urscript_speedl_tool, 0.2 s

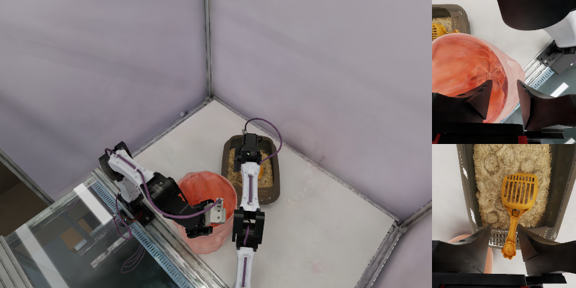R 127 1052 674, 3 85 53, 100 0 -6, 52. L -31 926 372, 70 71 5, -4 11 -99, 51. Camera 1200, 0 79 61, 100 0 0

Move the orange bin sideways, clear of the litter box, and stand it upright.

speedl(in_tool([0.000, 0.000, 0.000, 0.00, 0.00, 0.00]), a=5) # right
rq_move(101) # right
speedl(in_tool([-0.060, 0.009, 0.052, 0.01, -0.03, 0.02]), a=5) # left
rq_move(102) # left
